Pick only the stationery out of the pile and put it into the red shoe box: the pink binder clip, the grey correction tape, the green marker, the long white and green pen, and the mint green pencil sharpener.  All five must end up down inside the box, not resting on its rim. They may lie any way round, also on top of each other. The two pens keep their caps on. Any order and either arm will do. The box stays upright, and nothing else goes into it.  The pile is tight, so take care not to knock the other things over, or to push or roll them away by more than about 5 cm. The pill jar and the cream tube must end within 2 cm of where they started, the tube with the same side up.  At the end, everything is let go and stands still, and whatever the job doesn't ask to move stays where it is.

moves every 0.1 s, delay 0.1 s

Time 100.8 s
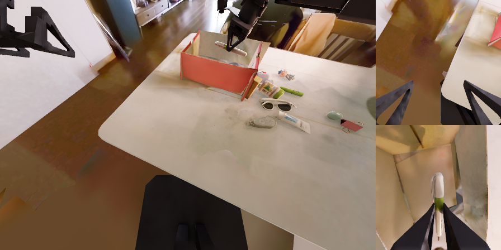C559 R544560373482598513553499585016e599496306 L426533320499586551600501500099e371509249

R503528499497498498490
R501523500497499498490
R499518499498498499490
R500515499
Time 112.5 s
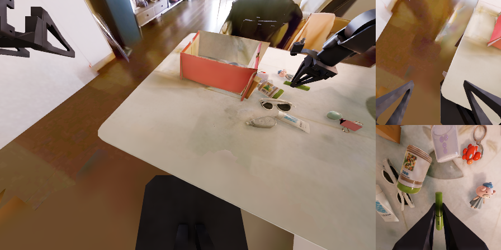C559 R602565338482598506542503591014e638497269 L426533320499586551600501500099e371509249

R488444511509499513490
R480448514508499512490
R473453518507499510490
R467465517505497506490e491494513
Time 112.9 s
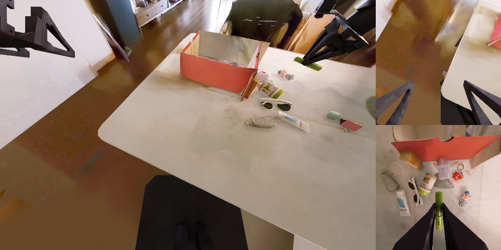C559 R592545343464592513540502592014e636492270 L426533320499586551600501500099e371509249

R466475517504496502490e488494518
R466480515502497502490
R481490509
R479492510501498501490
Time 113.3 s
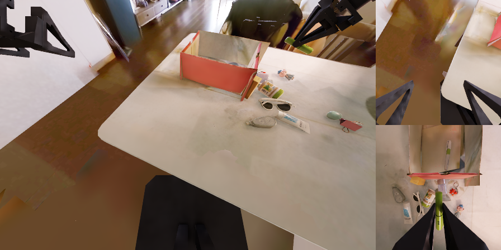C559 R581540348463592513536501593014e632490275 L426533319499586551600501500099e371509249

R474491513
R466490516502498500490
R475492509502497500490
R477494510501497501490
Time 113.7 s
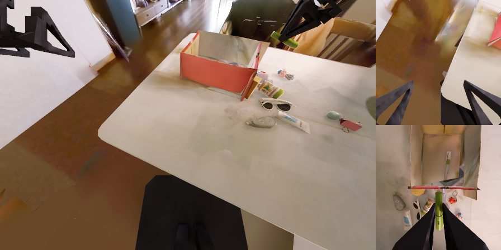C559 R570538352463592513533500594014e626488282 L426533319499586551600501500099e371509249

R475495513
R465495517501498501490
R474497509501497501490
R478500510500498501490
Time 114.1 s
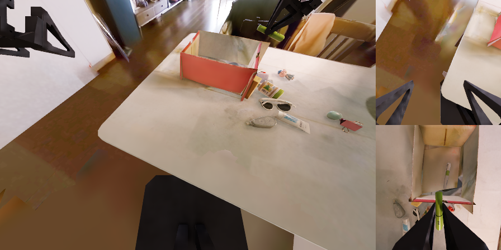C559 R560536357462591513531499595014e620486288 L426533319499586551600501500099e371509249

R475503513
R465504516500498500490
R474502508500497500490
R479506509
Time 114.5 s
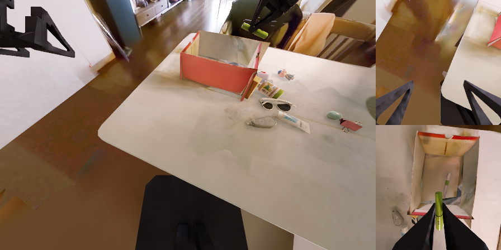C559 R549536361462592512528499596014e612486295 L426533319499586551600501500099e371509249

R478511513500500501490
R468516514499497500490
R477511508
R484515508500499497490
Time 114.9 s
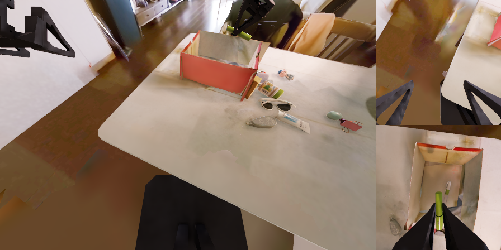C559 R539541366462592510526500596014e603488302 L426533319499586551600501500099e371509249

R488523511500499495490
R479532510497498493490e474519520
R484524505497498495490e482515514
R490523503498499496490
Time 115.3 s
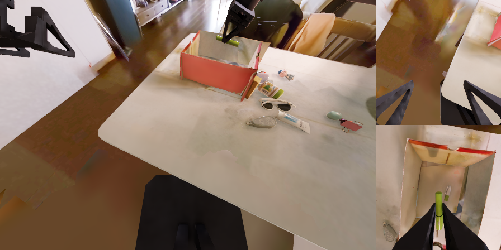C559 R533550368468595507524501597014e596491307 L426533319499586551600501500099e371509249

R499527506499500491490
R496535505498498489490
R494542500497497492490
R499538499498499495490
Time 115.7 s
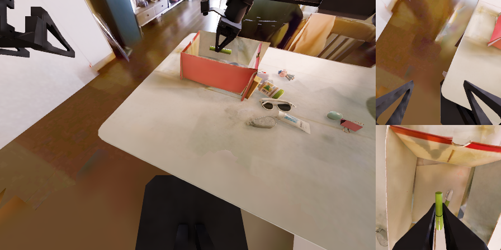C559 R531560370479598505521499598014e589495310 L426533320499586551600501500099e371509249

R505529500499500496490
R505523501499500497490
R502519500
R501517499
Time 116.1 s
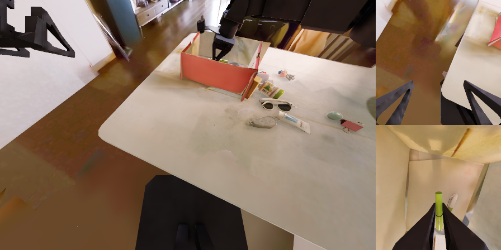C559 R532568370481598504522500598014e587499312 L426533320499586551600501500099e371509249

R502516499499499498490
R502514499
R501514499
R501513499
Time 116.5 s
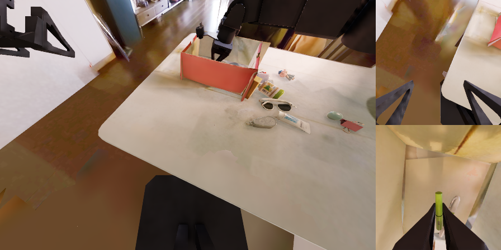C559 R532572370482598504521500598014e586502313 L426533320499586551600501500099e371509249

R502514499
R502513499e502511501
R502510499500500499514e502509501
R499505499500500501514
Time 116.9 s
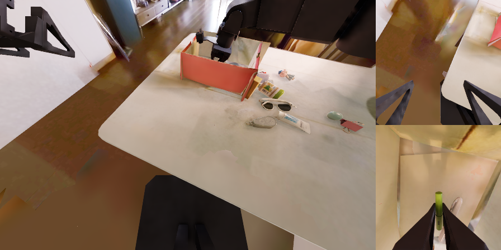C559 R532576370483599503521500598015e586503313 L426533320499586551600501500099e371509249

R500501500500500500512
hold
hold
hold
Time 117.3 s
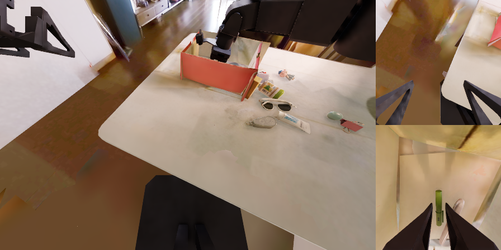C559 R532575370483598503521500598026e586504313 L426533320499586551600501500099e371509249

hold
hold
hold
hold
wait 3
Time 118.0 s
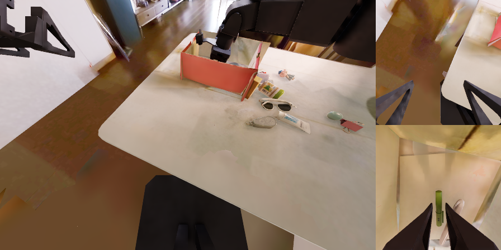C559 R532576370483598503521500598026e586504313 L426533320499586551600501500099e371509249

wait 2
R501488500
R501475500
R499456499501498504500
R499439500503496506500
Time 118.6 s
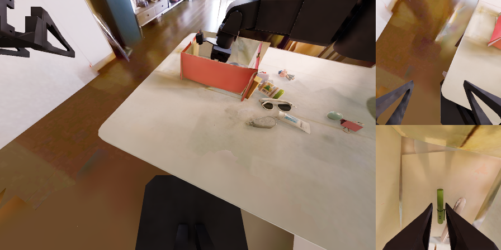C559 R532571368483598501520503598026e588502312 L426533320499586551600501500099e371509249

R505434495505496510500
R509439487505496514500
R516449472503496514505
R518454465503495513505
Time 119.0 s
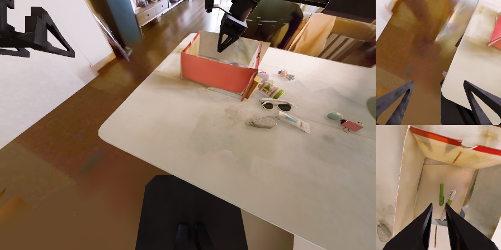C559 R537548363465593504515501599029e600494305 L426533320499586551600501500099e371509249

R515464461502494508508
R514474463502495503507
R511480463501494501500
R513483462501494501507
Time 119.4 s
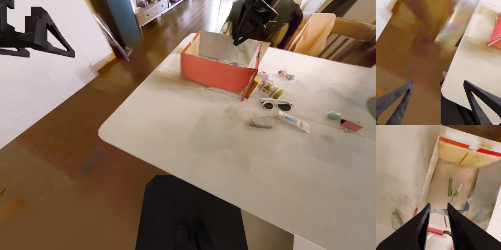C559 R542541352460592503511501599035e613491296 L426533320499586551600501500099e371509249

R515486463501495501506
R517488461501496501500
R516491461501496501506
R516493460501495501506
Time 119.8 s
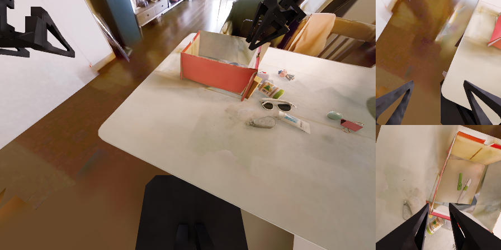C559 R549538339459591502507500600042e623490287 L426533320499586551600501500099e371509249

R516495461500495501500
R516497461500496500507
R516499461501496499507
R516501460501495499500
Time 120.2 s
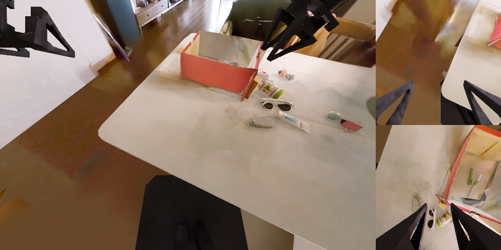C559 R557538324458591501502500600051e633491275 L426533320499586551600501500099e371509249

R516506462500495499506
R516510463500496498506
R516513464500496497500
R515518465500496492506
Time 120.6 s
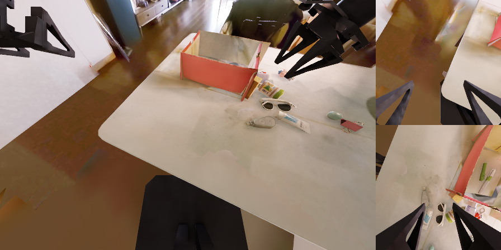C559 R563541313460592499498500600056e638493267 L426533320499586551600501500099e371509249

R514523468500496486505
R507518474500495489500
R504517480500496489500
R506519485501498487500e496489503
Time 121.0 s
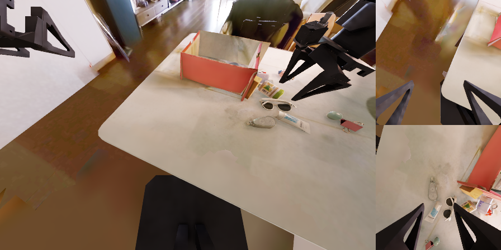C559 R568550306477597500496499600060e640494264 L426533320499586551600501500099e371509249

R502516484500496490500e494487504
R500511488500496491506
R499511493500497492506
R498511492499497494500
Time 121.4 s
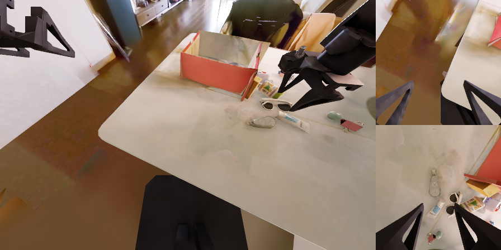C559 R570556304490599500495499600064e638492265 L426533320499586551600501500099e371509249

R498510492500497495500
R498510491499497496500e494490506
R498511490498497496500e493490507
R500506494499498494500
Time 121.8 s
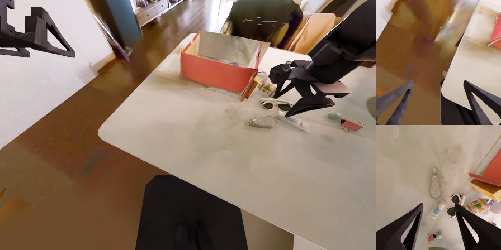C559 R570561302496600499494501600065e637491268 L426533320499586551600501500099e371509249

R499503495501498496500
R499503495500497497500
R499502493
R498501495
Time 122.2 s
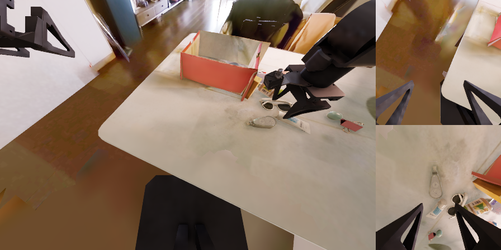C559 R570561303499600500493500600065e635490270 L426533320499586551600501500099e371509249

R499500495
R499500495
R499500495
R499501495
R499501495
R498499496
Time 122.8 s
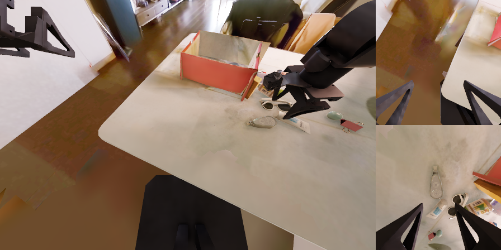C559 R570562302500600500493500600065e635489270 L426533320499586551600501500099e371509249

R498499496
R499499496
R499499496
R499499496
R499499497
R499499497
R499499498
R499499498
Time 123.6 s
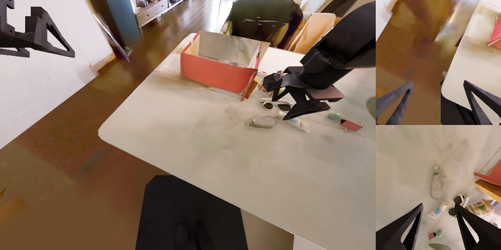C559 R570562302500600499492501600065e635489270 L426533320499586551600501500099e371509249

R499499498
R499499498
R499498499
R499498498
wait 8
R501509499
R502518498
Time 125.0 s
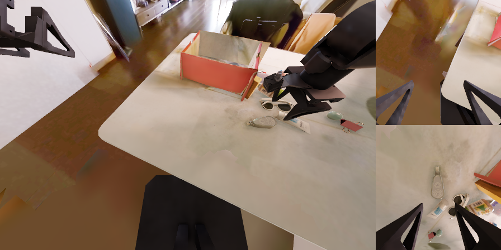C559 R570562302500600501491499600065e635490271 L426533320499586551600501500099e371509249

R503528497499499500500
R503533494
R503526494497500500500
R502520496
